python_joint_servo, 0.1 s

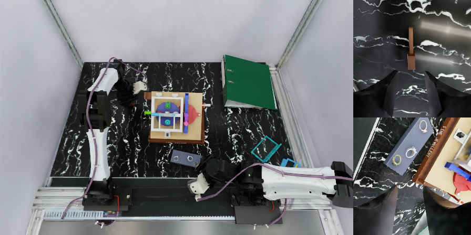R joints 78 48 25 -27 14 -59, 116 -94 104, 38 57 -73, 59 46 66, 40. L joints -2 138 116 -66 15 76, 472 278 34, 5 -26 -96, -98 -19 0, 42. Camera -178 10 968, 51 1 -86, 0 -100 -1
right.servo_j([1.363, 0.833, 0.444, -0.474, 0.245, -1.038])
right.gripper.move(0.040)
left.servo_j([-0.039, 2.401, 2.032, -1.144, 0.261, 1.327])
left.gripper.move(0.042)

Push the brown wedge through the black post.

left.servo_j([-0.058, 2.417, 2.016, -1.106, 0.248, 1.297])
left.gripper.move(0.043)
